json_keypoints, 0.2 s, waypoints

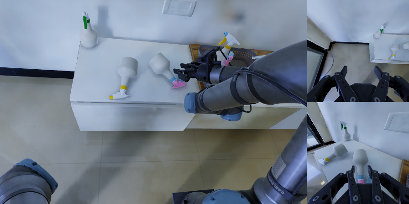R 575 -305 113, 64 55 -54, 66 -75 0, 48. L 372 371 418, 48 2 -88, 3 -100 -1, 88. Camera 10 -20 734, 52 -20 -83, -10 -98 17
{"right": {"points": [498.7, -371.0, 177.1, 552.9, -279.2, 112.6, 597.4, -330.3, 112.7]}, "left": {"points": [313.5, 368.6, 522.9, 373.1, 317.4, 417.4, 369.9, 424.9, 418.3]}}

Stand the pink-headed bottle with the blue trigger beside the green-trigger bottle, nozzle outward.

{"right": {"points": [499.2, -372.0, 164.7, 549.1, -275.0, 100.2, 602.4, -336.3, 100.3]}}
